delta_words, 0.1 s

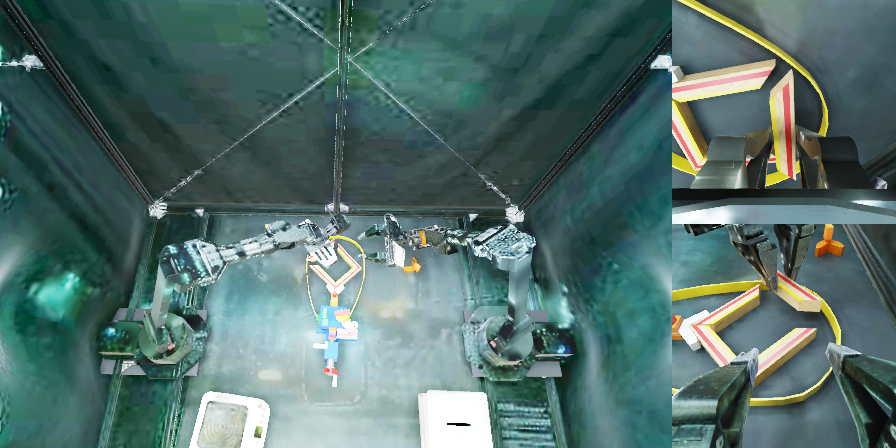R 108 1166 500, -94 34 -2, -2 0 100, 48. L -20 1180 493, 20 96 18, -58 -4 82, 18. Camera 1231, 2 90 44, 100 -2 0

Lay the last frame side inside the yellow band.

R tipaway 0 open 1 L down 5 ccw 1 close 18
